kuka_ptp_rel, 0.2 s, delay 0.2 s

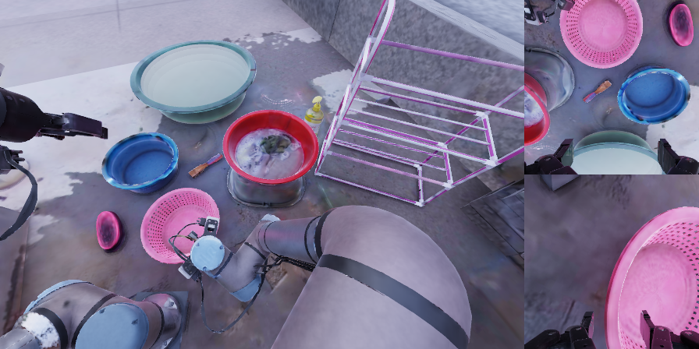R joints 142 -63 129 -178 -90 93, 227 199 124, 24 28 -93, 60 71 36, 53. L joints 72 -127 111 -103 -82 -15, 376 364 580, 50 -2 -86, 2 100 -1, 88. Camera 76 -8 907, 51 -2 -86, -2 -100 1

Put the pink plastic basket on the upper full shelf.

R: PTP_REL {A1 0.01, A2 0.41, A3 -0.19, A4 -0.23, A5 -0.13, A6 -0.03}
R: GRIP(12.9)
